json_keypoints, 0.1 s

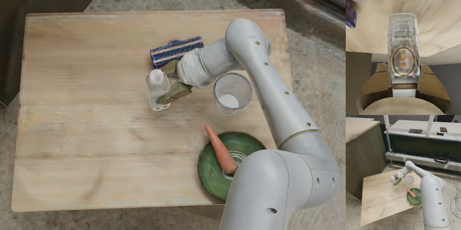R 610 95 133, -40 74 -53, -88 -48 -1, 65. Camera 229 -39 1231, 28 7 -96, 24 -97 0
{"arm": {"points": [658.6, 6.2, 197.7, 647.8, 116.0, 134.1, 573.2, 74.9, 132.8]}}

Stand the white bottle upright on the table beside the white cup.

{"arm": {"points": [659.6, 4.5, 188.6, 632.0, 104.7, 124.4, 591.6, 83.2, 124.4]}}
